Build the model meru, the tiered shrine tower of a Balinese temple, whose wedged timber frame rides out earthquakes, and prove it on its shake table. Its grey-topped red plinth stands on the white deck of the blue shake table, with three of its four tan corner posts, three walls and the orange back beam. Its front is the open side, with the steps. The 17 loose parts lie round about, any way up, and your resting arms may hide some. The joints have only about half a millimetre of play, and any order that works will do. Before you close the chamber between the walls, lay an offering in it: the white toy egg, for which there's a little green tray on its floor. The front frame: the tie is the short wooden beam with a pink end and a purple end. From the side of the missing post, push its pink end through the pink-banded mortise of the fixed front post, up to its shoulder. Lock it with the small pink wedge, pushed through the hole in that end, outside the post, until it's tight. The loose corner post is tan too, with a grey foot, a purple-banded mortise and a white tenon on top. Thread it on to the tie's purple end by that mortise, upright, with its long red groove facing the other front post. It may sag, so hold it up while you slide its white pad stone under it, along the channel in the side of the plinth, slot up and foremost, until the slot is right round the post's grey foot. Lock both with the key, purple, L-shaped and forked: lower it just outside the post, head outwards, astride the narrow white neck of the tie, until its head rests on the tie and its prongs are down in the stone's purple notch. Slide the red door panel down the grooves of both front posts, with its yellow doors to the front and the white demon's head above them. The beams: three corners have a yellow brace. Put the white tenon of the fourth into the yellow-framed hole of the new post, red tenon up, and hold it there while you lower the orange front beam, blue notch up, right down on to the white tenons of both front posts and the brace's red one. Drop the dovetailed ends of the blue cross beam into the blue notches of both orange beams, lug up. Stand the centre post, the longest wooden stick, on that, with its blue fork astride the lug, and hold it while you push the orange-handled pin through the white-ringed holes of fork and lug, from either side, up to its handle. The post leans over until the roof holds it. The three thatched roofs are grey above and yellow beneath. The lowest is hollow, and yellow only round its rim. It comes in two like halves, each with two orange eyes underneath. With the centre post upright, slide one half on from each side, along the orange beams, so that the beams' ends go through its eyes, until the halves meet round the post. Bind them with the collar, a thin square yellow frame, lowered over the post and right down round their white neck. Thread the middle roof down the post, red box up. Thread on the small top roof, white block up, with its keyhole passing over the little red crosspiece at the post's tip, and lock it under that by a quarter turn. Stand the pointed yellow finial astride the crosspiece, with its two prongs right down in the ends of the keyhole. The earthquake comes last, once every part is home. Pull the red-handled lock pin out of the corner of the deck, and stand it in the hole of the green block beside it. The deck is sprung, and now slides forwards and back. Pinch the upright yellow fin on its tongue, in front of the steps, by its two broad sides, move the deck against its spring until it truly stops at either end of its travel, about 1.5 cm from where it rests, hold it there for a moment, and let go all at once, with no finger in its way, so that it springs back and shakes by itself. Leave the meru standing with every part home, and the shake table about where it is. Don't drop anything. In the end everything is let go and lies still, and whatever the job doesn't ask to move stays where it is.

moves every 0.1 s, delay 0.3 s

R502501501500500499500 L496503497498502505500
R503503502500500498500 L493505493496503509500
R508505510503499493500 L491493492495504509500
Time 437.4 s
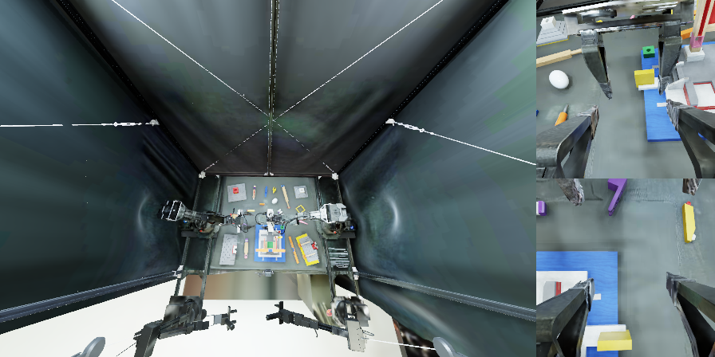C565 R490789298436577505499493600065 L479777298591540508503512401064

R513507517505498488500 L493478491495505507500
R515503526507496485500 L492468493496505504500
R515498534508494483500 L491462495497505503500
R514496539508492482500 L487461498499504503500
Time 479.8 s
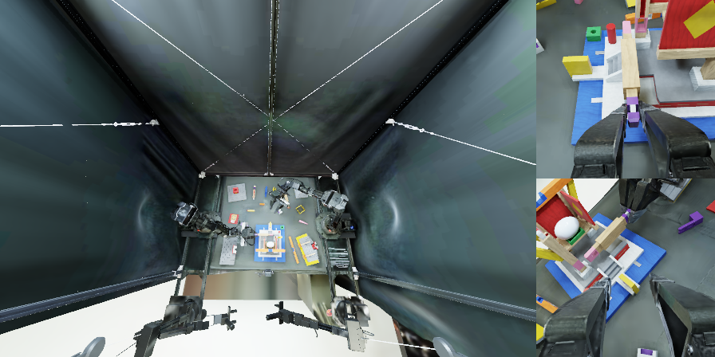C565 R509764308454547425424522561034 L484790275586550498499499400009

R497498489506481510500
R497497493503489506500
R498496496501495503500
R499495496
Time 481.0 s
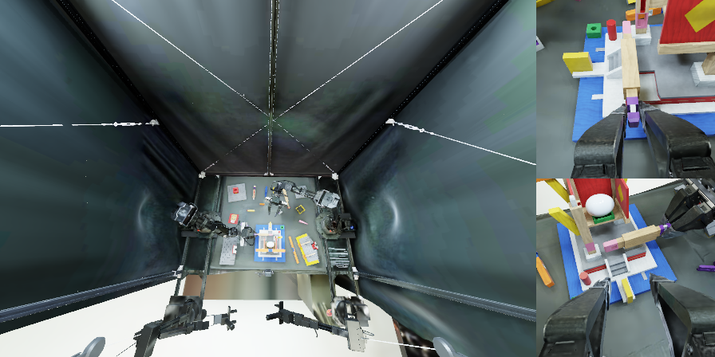C565 R509764302473548417405500531034 L484790275586551499499499400009

hold
hold
hold
hold
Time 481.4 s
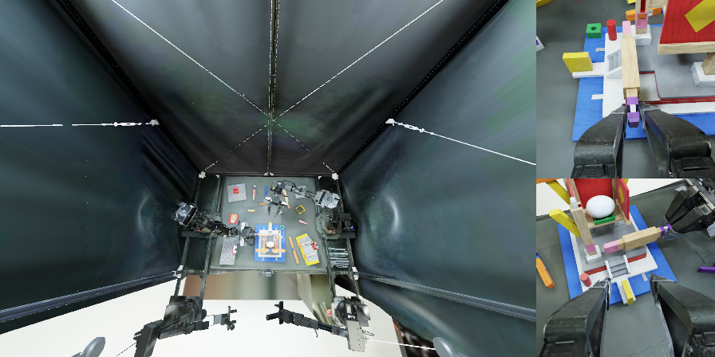C565 R509764302473548417405501531034 L484790275586551499499499400009

L501500497
L502500493500501499492
L505500490
L506499489
L507498490
L507496492
L507498493
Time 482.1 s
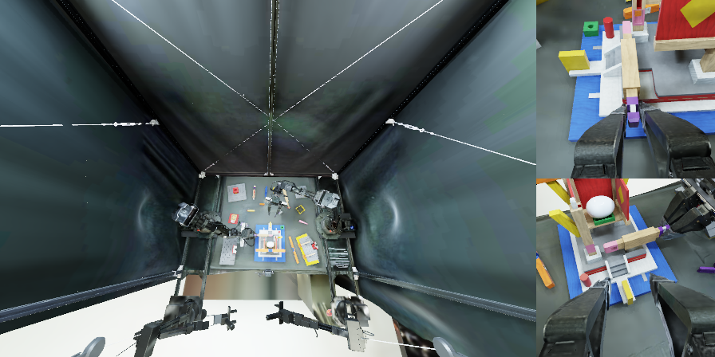C565 R509764302473548417405501531034 L484791274586551498498500400009

L508499492
L507500492
L506498493
L505496496
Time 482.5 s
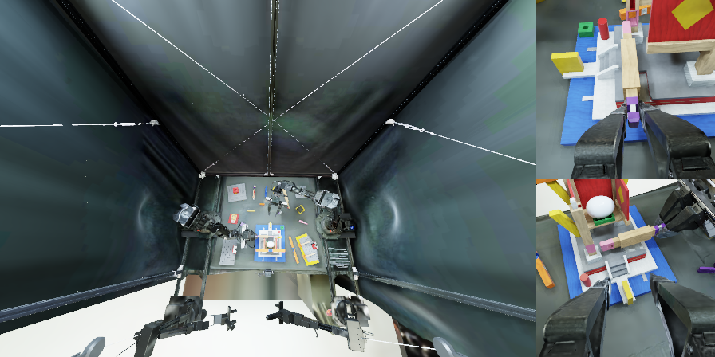C565 R509764302473548417405501531034 L485792272586551499498500400009

L504495497
L503496497
L503496497
L502497498
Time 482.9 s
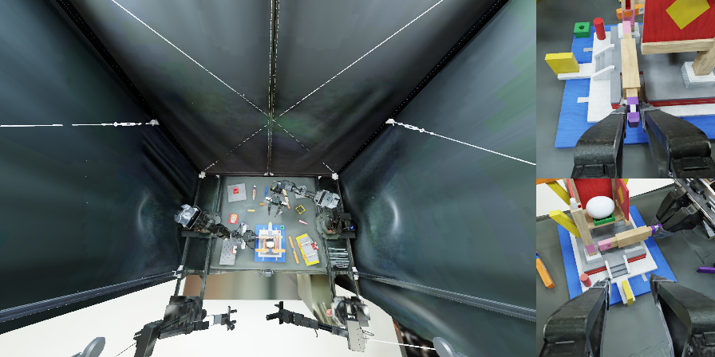C565 R509764302473548417405500531034 L486793271586551498498500400009

L502497498
L501498499
hold
hold
hold
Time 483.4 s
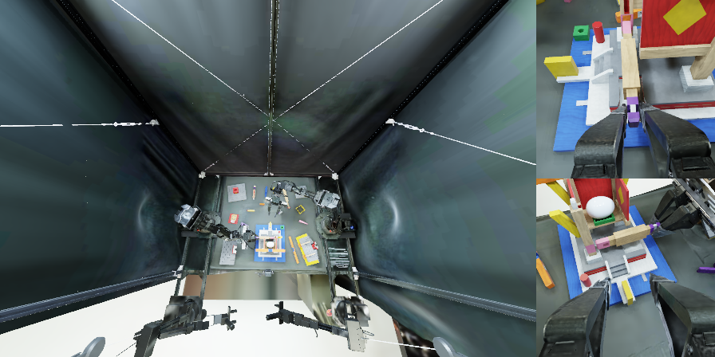C565 R509764302473548417405500531034 L486792270586550498498500400009

hold
L501499500
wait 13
L501500501
L502499501
L503500501
L505500500
L505501501
L505503502
L506502502
L505501501
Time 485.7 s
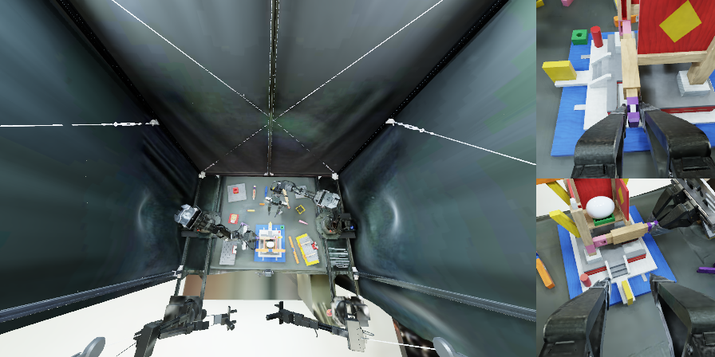C565 R509764302473548417405500531034 L488791270587550498498499400009

L503501500
L502501501
hold
L501502501
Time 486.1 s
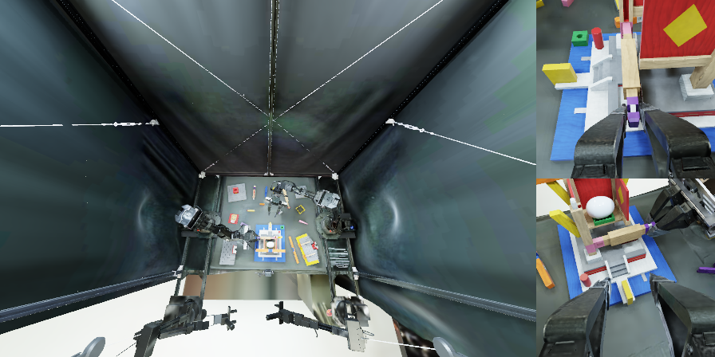C565 R509764302473548417405500531034 L489791270587550498498499400009

L501502501
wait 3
L502501501
L503502501
L506501501
L507501501
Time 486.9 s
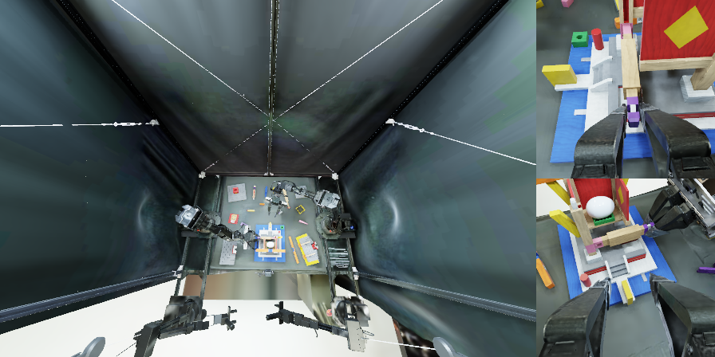C565 R509764302473548417405500531034 L490791270587550498498499400009

L506501501
L506500500
L507500500
L506501500
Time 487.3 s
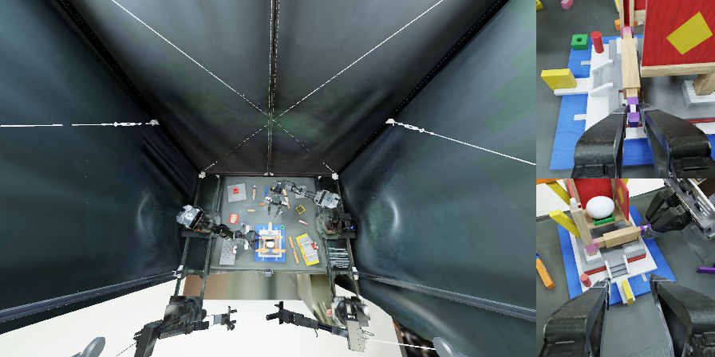C565 R509764302473548417405500531034 L492791270587550498498500400009

L505501500
L507501500
L506500500
L506500500
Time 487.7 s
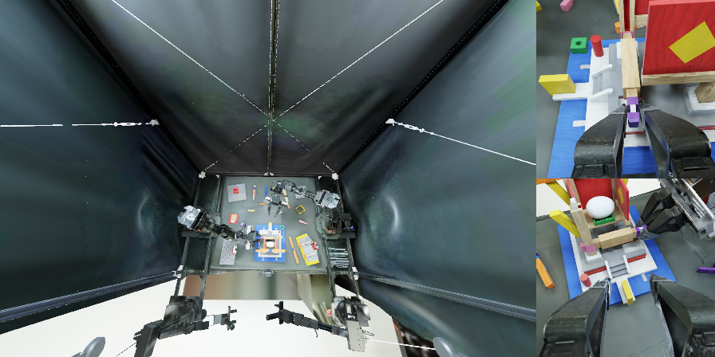C565 R509764302473548417405500531034 L494792270587550498498499400009

L507500500
L505499500
L503499500
hold
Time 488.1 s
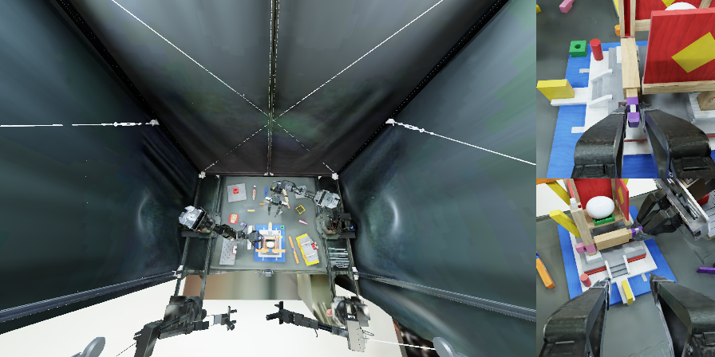C565 R509764302473548417405500531034 L496792270587550498498499400009

L500500500
L500500500
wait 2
R502502503501501499508 L500499500500500500519
R505504507502502498508 L500499500500500500519
R510508510503504497500 L500499500500500500514
R514510513503505495500
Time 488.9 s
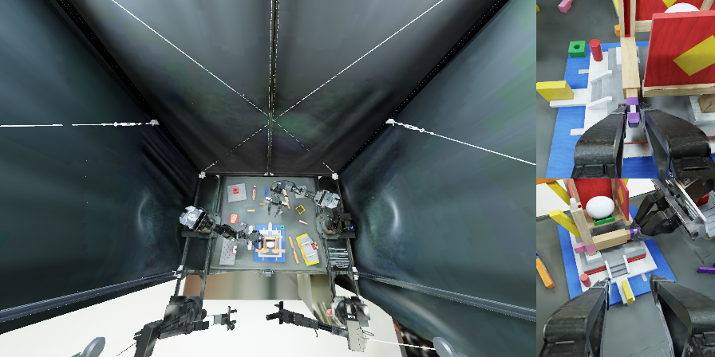C565 R509764302473548417405500531037 L497792270586550498498499400012

R517512514503505494500 L498499499
R519513514503505494500 L496498498
R522515514503506493500 L490495497
R524515516504506493500 L485491497501502500500
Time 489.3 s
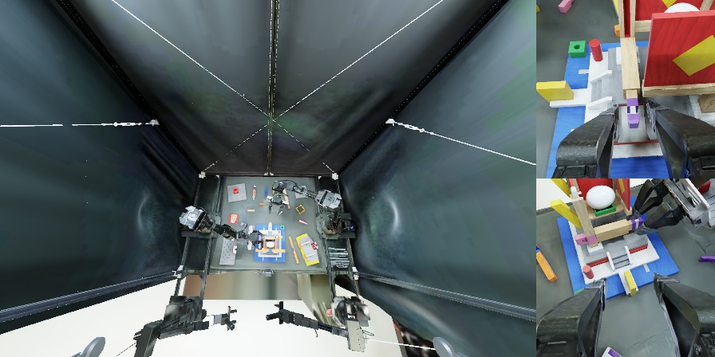C565 R512766305472552420406503534041 L497792270586550498498499400026

R529518514506505493500 L479490498
R533522511507503493500 L476490500500502502500
R536525497510493498500 L479493502500503503500
R537528487513484502500 L485494503500504504500
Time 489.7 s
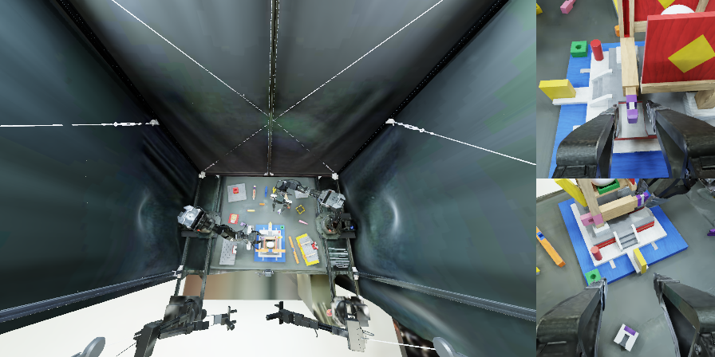C565 R520770310471558424409507540041 L493789270587550498497500400026

R538530478514475505500 L491496503502505504500
R537530471514470507500 L495496505503506504500
R538530470513466508500 L497496506503506503500
R539529473512465508500 L498494506503506502500
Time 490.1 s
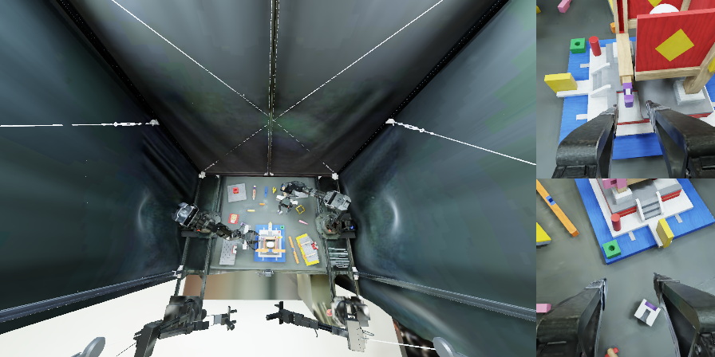C565 R533778309480569430404499527041 L489786270585553494492501400026

R541528476510465507500 L498493505504507503500
R542527479510465507500 L499492505505508503500
R540525484511465505500 L498491507505509503500
R538524489512465504500 L498489509506509503500
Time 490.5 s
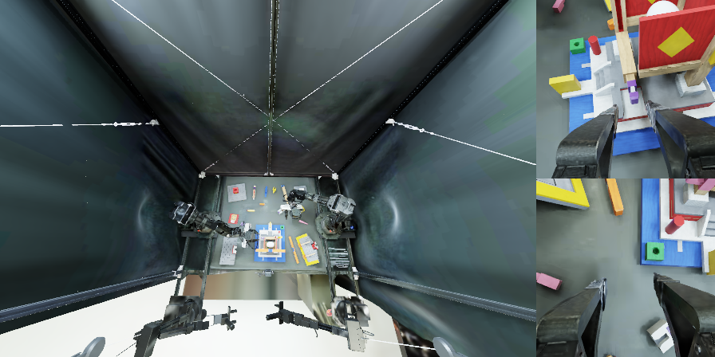C565 R545787299498578437403485484041 L488785272582557490485505401026

R534522497515466503500 L495489512508510504500
R530519503517466503500 L493489513509512505500
R526515508518467503500 L494492512511515507500
R523513512518466503500 L494495510512518509500
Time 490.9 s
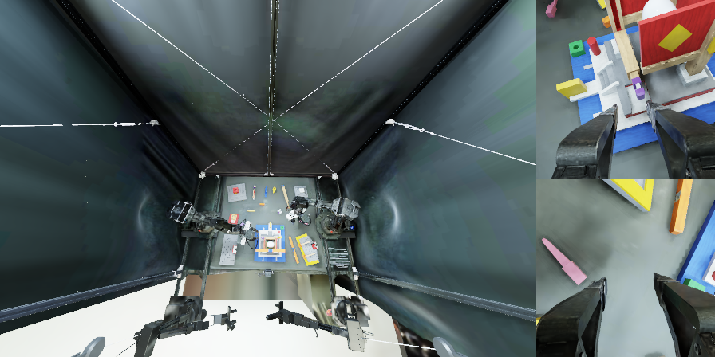C565 R557793295514587452420481443041 L487783274577562485472512405026

R520510514516470502500 L498498505511521510500
R518508515514474501500 L501501501510523512500
R514507510509484499500 L503502498507524511500
R510507505505492497500 L502502497506525511500
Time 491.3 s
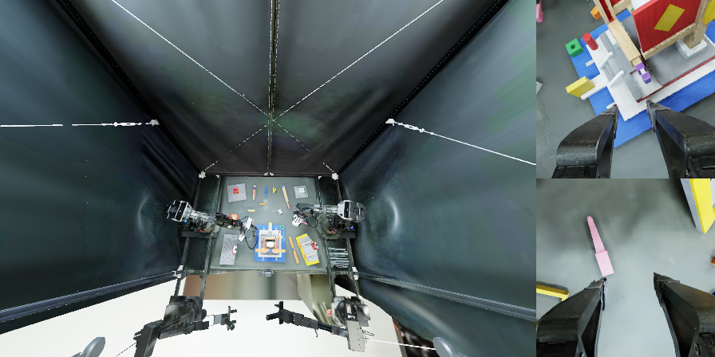C565 R564796299521596479449492414041 L484781278567572479450523417026

R506506502502496497500 L501499497503525509500
R506506501501497497500 L500497496501526508500
R506506501501498497500 L500494496499526506500
R506506501501498497500 L500491496498527505500
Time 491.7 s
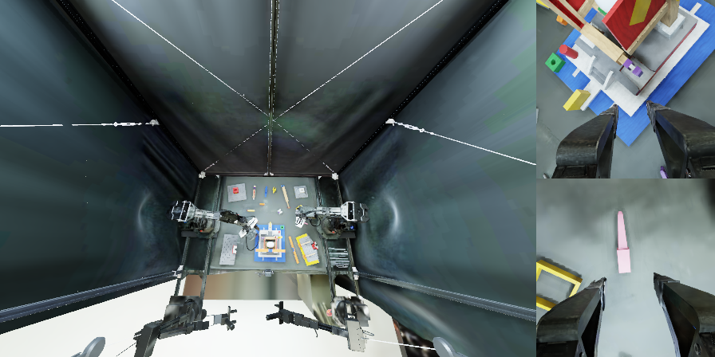C565 R566796301521597488460498408041 L485781278549581468423523440026

R504505500 L502489498496524503500
R503505500 L503488500495521502500
R502503500 L507488504493512503500
L510489507492504504500
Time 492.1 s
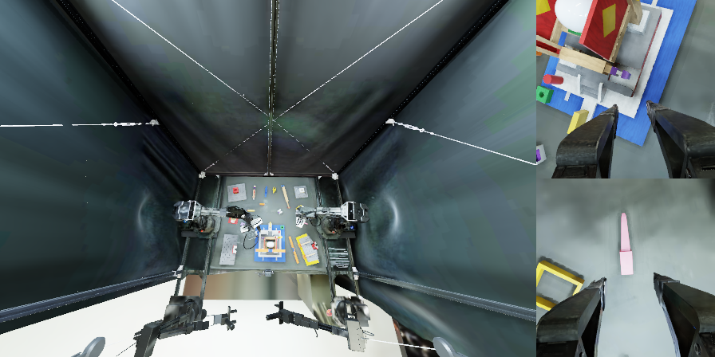C565 R567797301522597490462499408041 L485779277531584455406519470026

L512490510491498505500
L512491510491496506500
L512492510492495505500
L511492509492495505500
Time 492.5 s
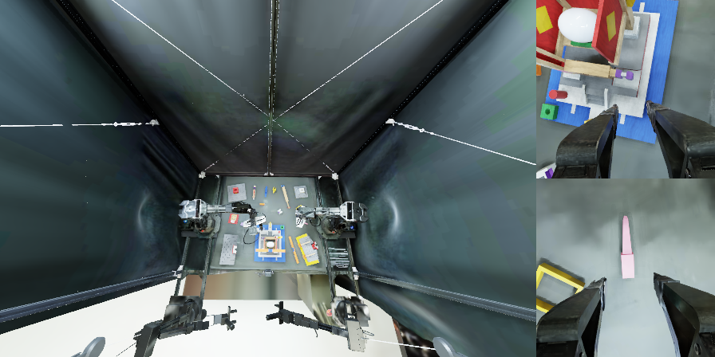C565 R567798301523597490462499408041 L489776280524581447403514478026

L509493508492495505500
L508493508493495505500
L507493508493495505500
L506493508493496505500
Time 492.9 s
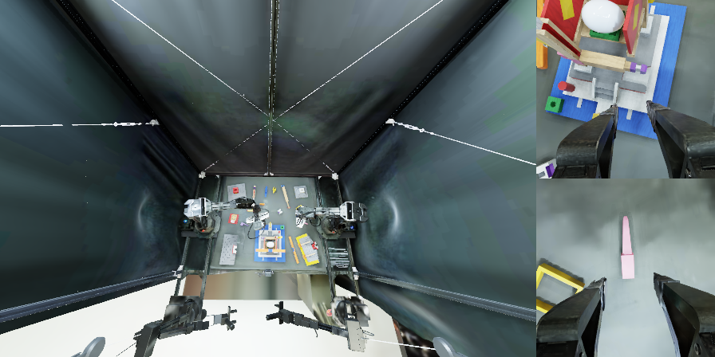C565 R568798301524597490462499407041 L492774284522578442404508473026

L506493508493496504500
L506492508493496504500
L507493507494496503500
L507494505495496503500
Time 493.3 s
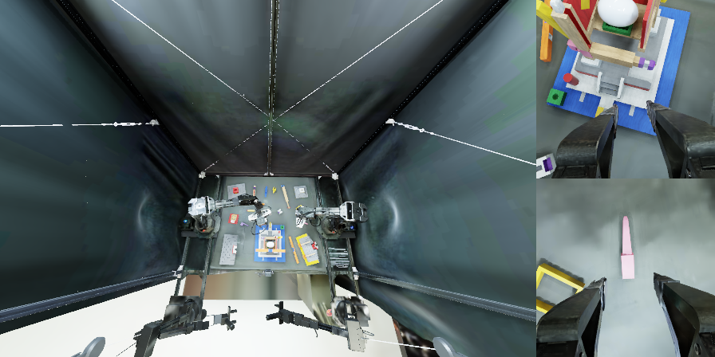C565 R568798301524597490462499407041 L495774288521576439405501469026

L505494502496498501500
L502495499497499501500
L500496498
L500495498
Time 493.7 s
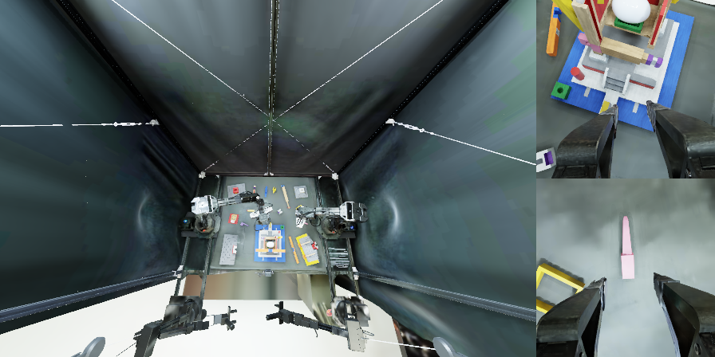C565 R568798301524597490462499407041 L497773291521574436406497466026

L500495498
L500495498
L500497499
L500497499
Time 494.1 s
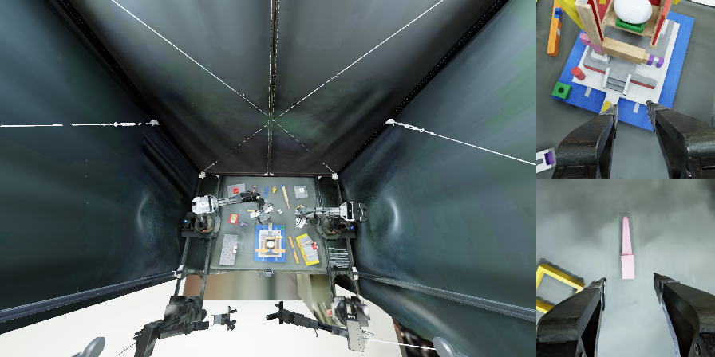C565 R568798301524597490462499407041 L497773291521574436406497466026

hold
hold
hold
hold
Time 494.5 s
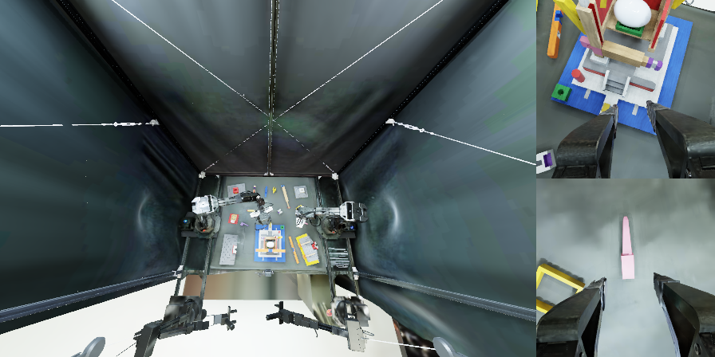C565 R568798301524597490462499407041 L497772290521573435406496465026

hold
R499504500500500501500
R497508501500500502500
R498514500
R501516499
R502513498
R503511498500499500500
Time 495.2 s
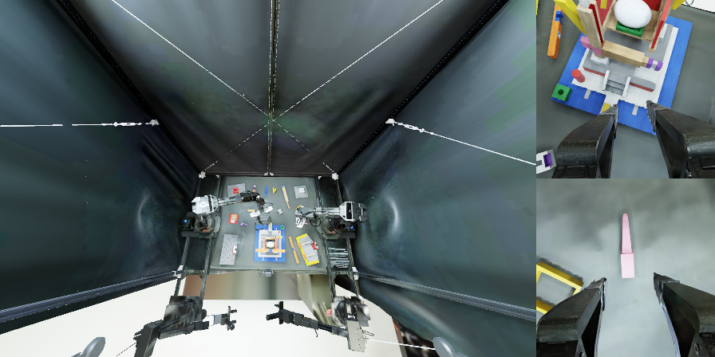C565 R567800301522597490462499407041 L497772291521573435406496465026

R503510498
R503510498500499499500
R503509499
R505508499499499498500
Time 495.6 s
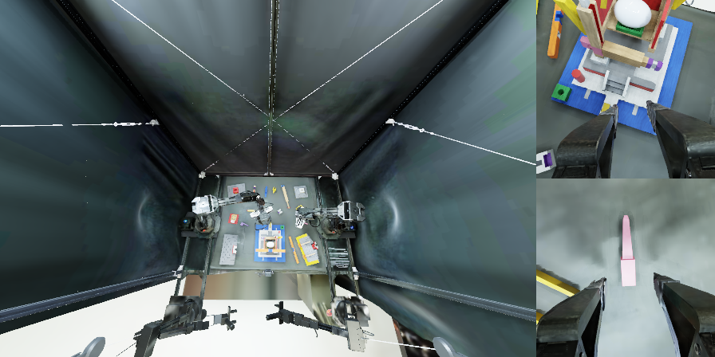C565 R568804301522597490463499407041 L497772291521573435406496465026

R506508499
R504506499
R502503499
R501502500
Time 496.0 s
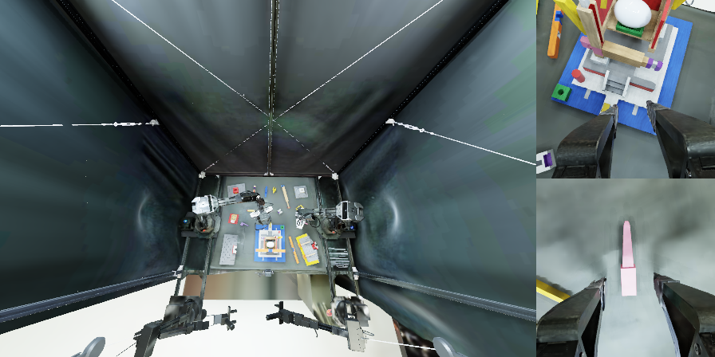C565 R569807301523597490464499407041 L497772291521573435406496465026

hold
R502502500
R502501499
hold
R500500500500501499460
R500501500500500499460
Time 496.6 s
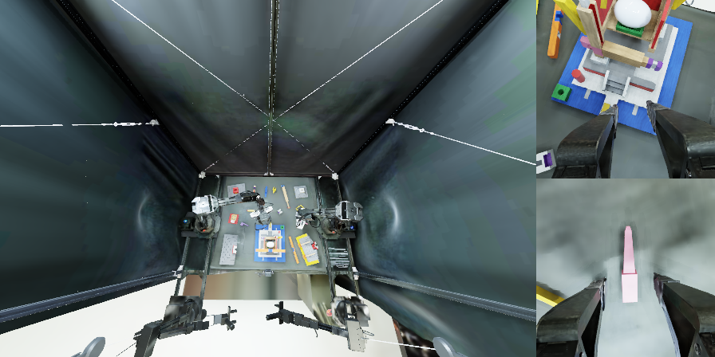C565 R570808300524597490464499407041 L497772291521573435406496465026

R500500500500500500472
R499499501500500500487
R499499501500500500488
R499499501500500500488
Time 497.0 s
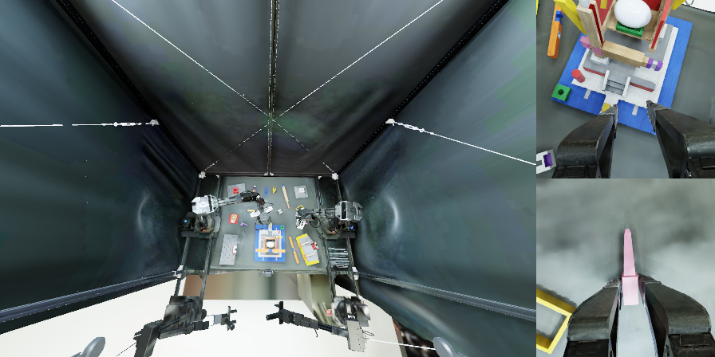C565 R570808300525596490464499407013 L497772291521573435406496465026

hold
hold
R498500500
R498500500
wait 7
R503492499500500498490 L500503505494501500500
R507484498499501496490 L501505511489503500500
R498477498501506499490 L507514521482503499500
R487474498503511503490 L511521527477502498500
R471477496503520505490 L516524531474500494500
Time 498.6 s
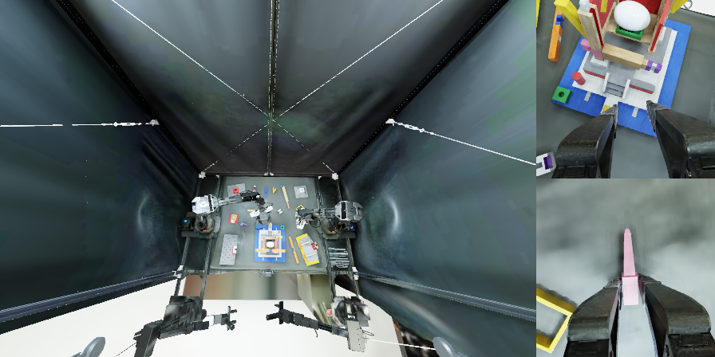C565 R571806300527596489464500407013 L497771291521569431406495467026

R461480492503526506490 L518524532474498492500
R456484489503532505490 L518525528477496492500
R455487487502533504490 L518525525480495492500
R454488485500534503490 L511517514488497495500
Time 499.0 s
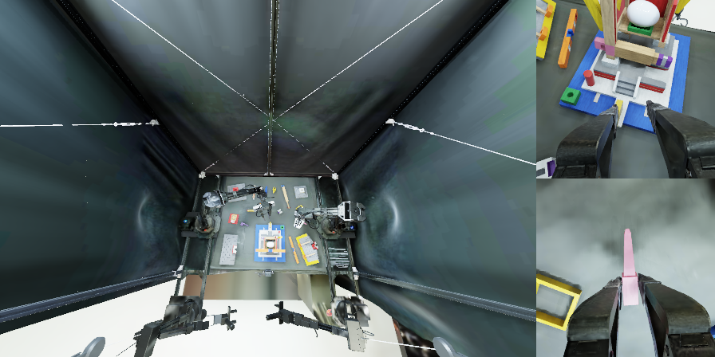C565 R563798299521597488444502417013 L503778302524545414405493469026

R454488484499534503490 L504509505494499498500
R454487482498534503490 L500503500
R455486481497534502490 L499503498
R455486480496533502490 L499503498
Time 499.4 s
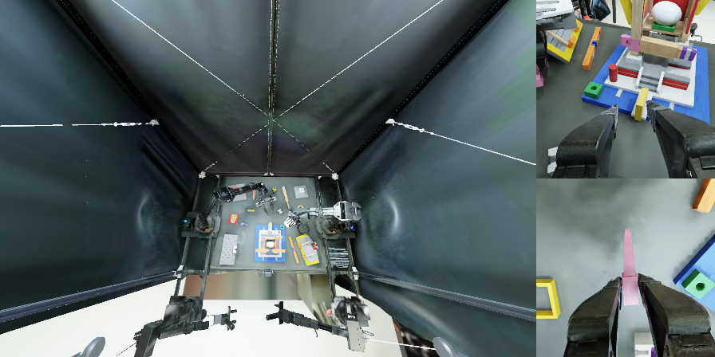C565 R547795295511598484414501450013 L507783309531529410406494466026

R457486480495532502490 L499503498
R461486482495526502490 L499502498
R466487483495521502490
R479491489497512502490
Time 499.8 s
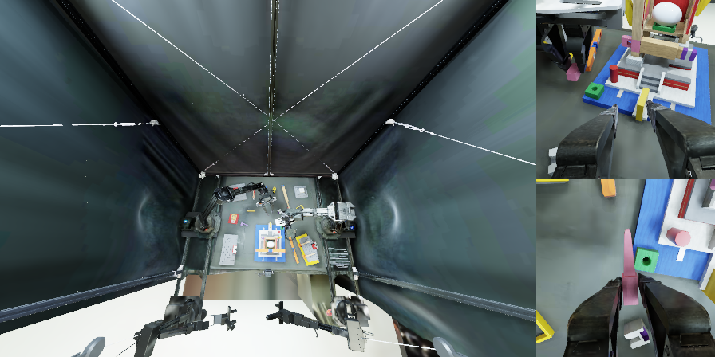C565 R532791290502598478400500490013 L507784308531528409406494466026

R489494492498505501490
R495495495
R496495496
R498495496
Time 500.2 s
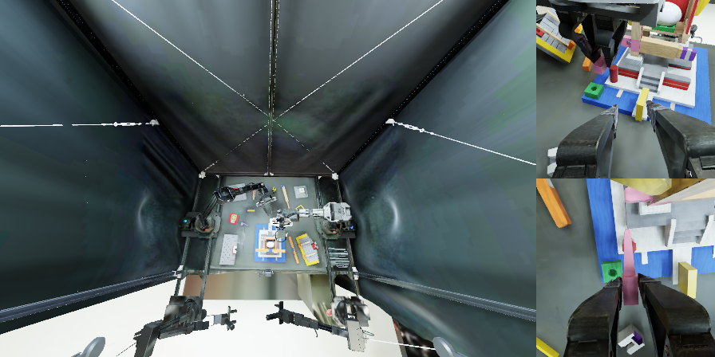C565 R524789287498597475400500508013 L507784308531528409406494466026

R497495497
R497495496
R498496497
R500497499
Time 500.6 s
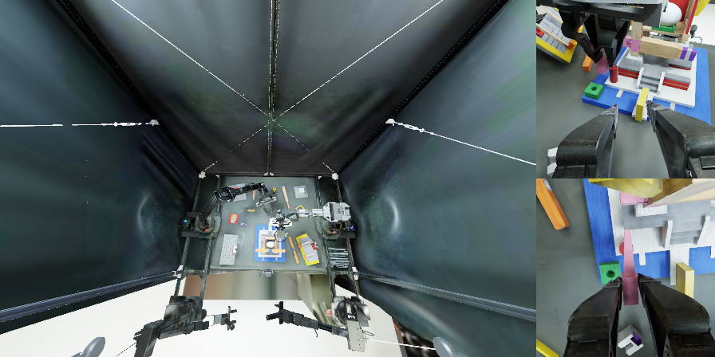C565 R523789286498597475400500508013 L507784308531528409406494466026

R500497500
R500498500
R500498500
R500498500
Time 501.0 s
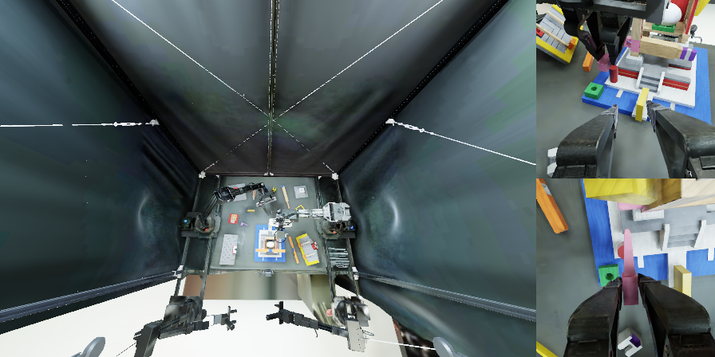C565 R523788285497597474400500509013 L507784308531528409406494466026

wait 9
R498501498
R497501495500501501490
R495502494
R494503494
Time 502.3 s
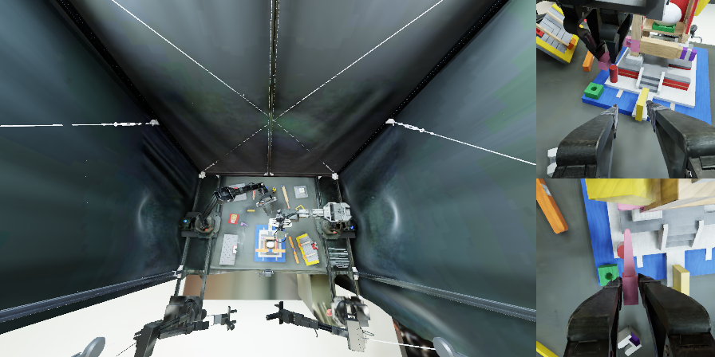C565 R523788285497597474400499509013 L507784308531528409406494466026

R494504495499501499490
R493505495
R494505497
R497505498
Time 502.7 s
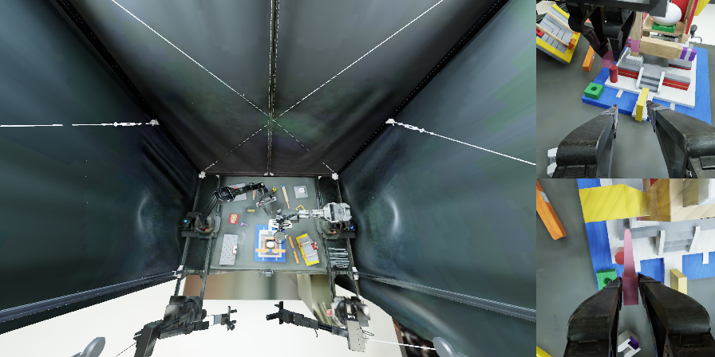C565 R522788283495597474401498510013 L507784308531528409406494466026

R497505500
R498504500
R498504500
R498504500
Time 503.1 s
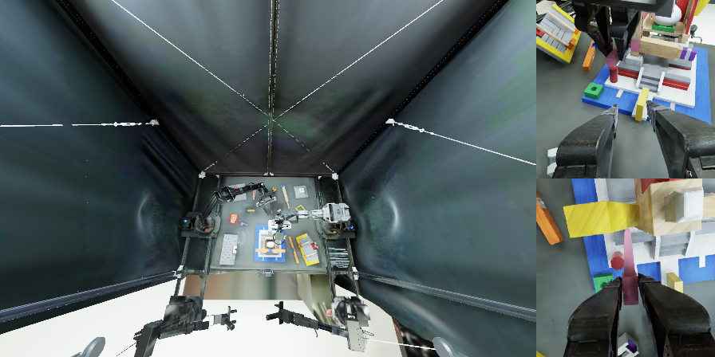C565 R521788283496596474401498511013 L507784308531528409406494466026

R498503500
R499502500
hold
hold
hold
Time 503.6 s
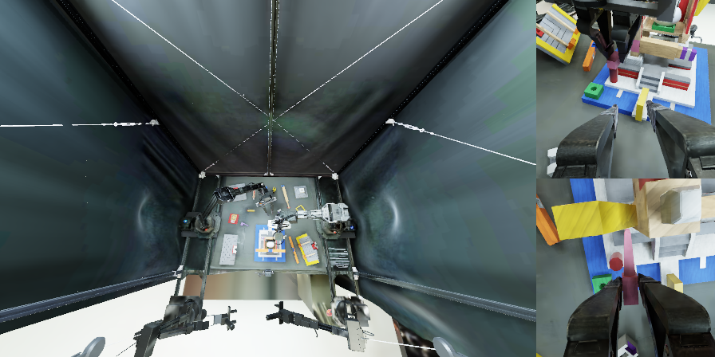C565 R520789283496596474401499511013 L507784308531528409406494466026

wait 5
R500500499
R500500498
R500500497
R500500496
R500500495
R500500496
R500500496
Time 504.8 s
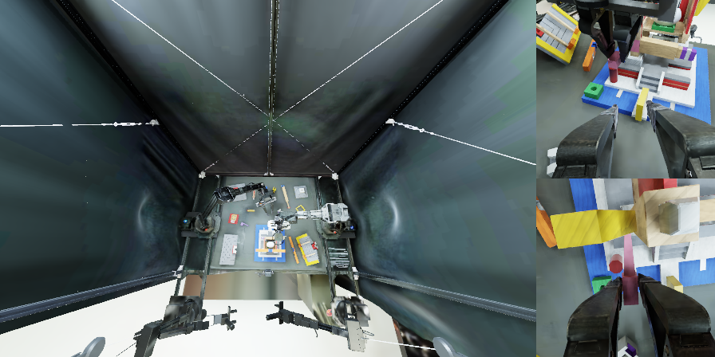C565 R520789282497596474401499510013 L507784308531528409406494466026

R500500496
R499500495
R499500494
R500500495
